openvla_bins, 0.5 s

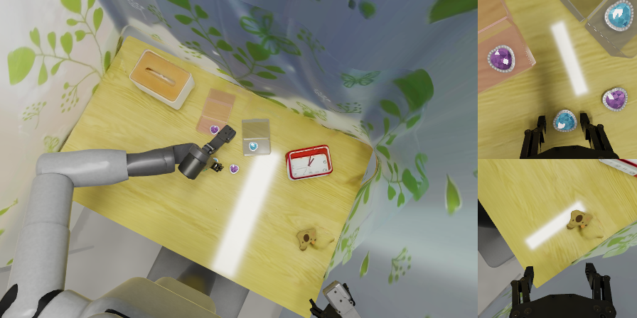R 224 350 809, -25 -21 94, 82 -56 9, 72. L -90 6 1093, 14 -1 99, 77 63 -10, 49. Camera 1096, 0 -16 -99

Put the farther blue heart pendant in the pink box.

128 128 128 128 128 128 255 128 128 128 128 127 127 93
